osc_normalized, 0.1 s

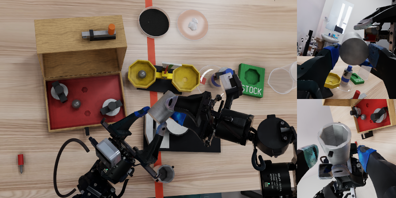R 268 20 210, 34 81 -47, -23 -41 -88, 55. L 253 52 205, 69 -57 44, -72 -60 35, 40. Camera 152 207 873, 20 -20 -96, -4 -98 20

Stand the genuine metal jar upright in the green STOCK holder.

[0.008, 0.011, -0.007, 0.000, 0.000, 0.000, -0.20, -0.004, -0.003, -0.010, 0.006, 0.004, 0.003, 1.00]
